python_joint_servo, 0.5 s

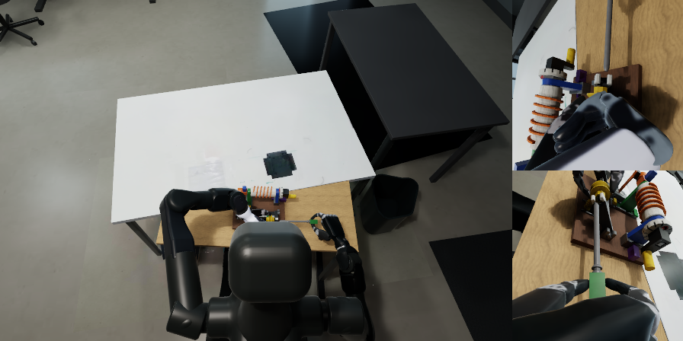R joints 2 -22 -3 -22 -31 0 23, 388 -214 85, 35 75 -56, 86 -3 51, 16, tips -22 108 163, -23 145 179, -27 98 112, -47 103 114, -64 103 107. L joints -90 30 -108 7 133 7 50, 403 -35 84, 61 -54 -58, -71 -6 -70, 34, tips 48 107 158, 50 165 163, 42 111 103, 62 113 95, 77 117 89. Camera -90 27 1272, 52 -1 -85, -1 -100 0
right.servo_j([0.029, -0.382, -0.048, -0.388, -0.533, -0.001, 0.394])
right.gripper.move(0.016)
right.move_thumb(-0.022, 0.108, 0.163)
right.move_index(-0.023, 0.145, 0.179)
right.move_middle(-0.027, 0.098, 0.112)
right.move_ring(-0.047, 0.103, 0.114)
right.move_little(-0.064, 0.103, 0.107)
left.servo_j([-1.575, 0.516, -1.891, 0.121, 2.314, 0.125, 0.873])
left.gripper.move(0.034)
left.move_thumb(0.048, 0.107, 0.158)
left.move_index(0.050, 0.165, 0.163)
left.move_middle(0.042, 0.111, 0.103)
left.move_ring(0.062, 0.113, 0.095)
left.move_little(0.077, 0.117, 0.089)

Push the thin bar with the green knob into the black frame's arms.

right.servo_j([0.023, -0.359, -0.036, -0.402, -0.563, 0.022, 0.398])
right.gripper.move(0.000)
left.servo_j([-1.572, 0.516, -1.891, 0.121, 2.320, 0.128, 0.873])
left.gripper.move(0.000)
